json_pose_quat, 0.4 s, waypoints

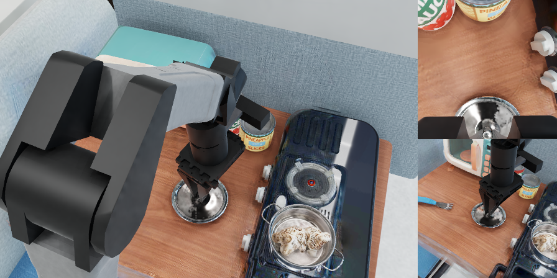R 322 -10 30, 10 -5 -99, -32 -95 2, 12. Camera 16 -144 649, 55 21 -81, 35 -94 0
{"arm": {"position": [0.322, -0.010, 0.030], "rotation": [0.018, 0.985, -0.161, 0.055], "gripper": 0.012}}

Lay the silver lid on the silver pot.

{"arm": {"position": [0.322, -0.053, 0.134], "rotation": [0.010, 0.993, -0.094, 0.076], "gripper": 0.000}}
